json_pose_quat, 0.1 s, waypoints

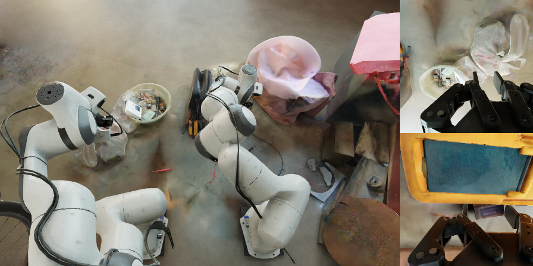R 646 -229 16, 13 -7 -99, 83 55 7, 62. L 315 406 335, 26 3 -97, -15 99 0, 31. Camera -120 32 1117, 46 -1 -89, -1 -100 1
{"right": {"position": [0.646, -0.229, 0.016], "rotation": [0.075, 0.476, 0.876, -0.001], "gripper": 0.062}, "left": {"position": [0.315, 0.406, 0.335], "rotation": [0.129, -0.073, 0.989, 0.007], "gripper": 0.031}}

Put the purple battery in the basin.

{"right": {"position": [0.650, -0.229, 0.015], "rotation": [0.079, 0.470, 0.879, 0.003]}, "left": {"position": [0.315, 0.407, 0.335], "rotation": [0.123, -0.071, 0.990, 0.007]}}
